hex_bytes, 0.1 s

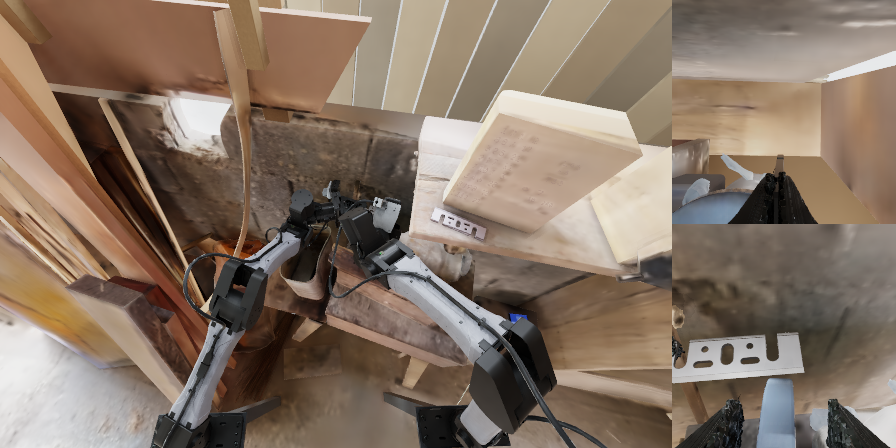R 139 616 361, 36 52 77, 92 -6 -39, 38. L 88 657 442, 98 -4 19, -5 -100 3, 4. Camera 785, 1 87 50, 100 -1 0

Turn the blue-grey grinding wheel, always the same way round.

80080080080080080096A800800800800800800FFF
